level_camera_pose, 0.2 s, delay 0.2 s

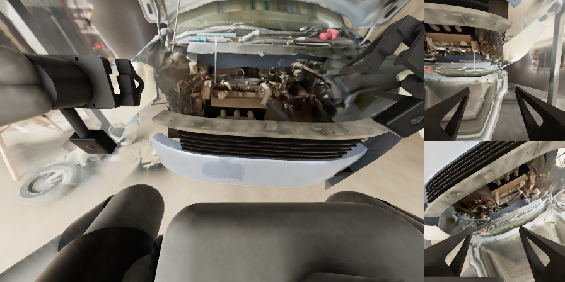R 306 97 262, -3 61 79, -88 -39 27, 89. L -188 107 255, 1 38 93, -100 0 1, 89. Base. Camera 158, 1 73 68, 100 -1 0
R577524315497561579412461527089 L453527314501538593400500501089 B500500500

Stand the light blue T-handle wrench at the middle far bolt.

B519493500
